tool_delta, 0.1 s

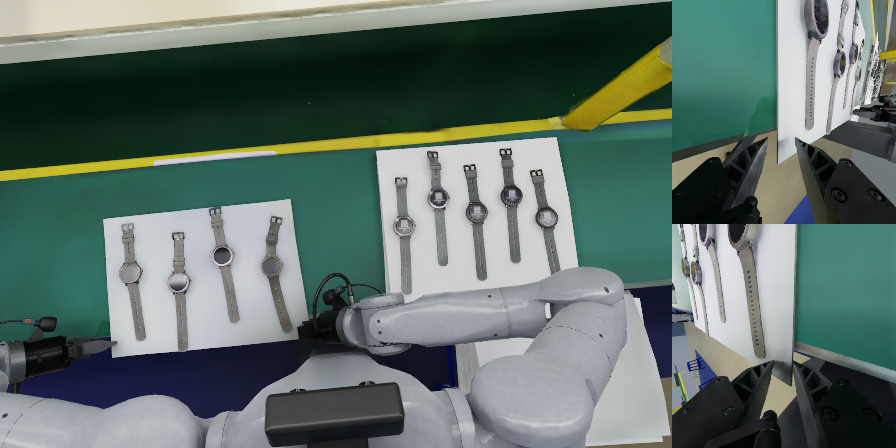R -65 984 -71, -60 79 -10, 78 61 13, 20. L -483 980 -108, 70 71 11, 70 -71 10, 32. Camera 990, 0 99 16, 100 0 0

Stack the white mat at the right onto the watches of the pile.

R500500500500500500480 L501501505500500500468
